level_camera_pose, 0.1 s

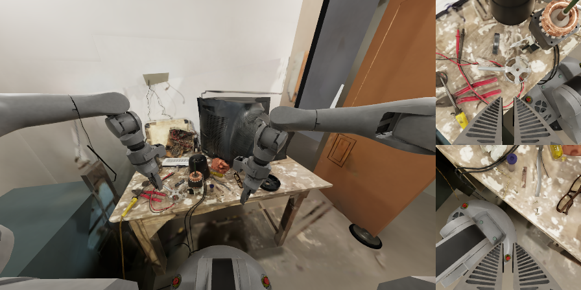R 125 492 401, -13 99 10, 64 1 77, 17. L -287 462 451, 7 99 12, 85 0 -52, 19. Base. Camera 589, 0 45 89, 100 -1 0
R531623350487599510564501577017 L428615363507599512585500448019 B500500500

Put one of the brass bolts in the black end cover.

L428615363507599512585500447019 B509504497
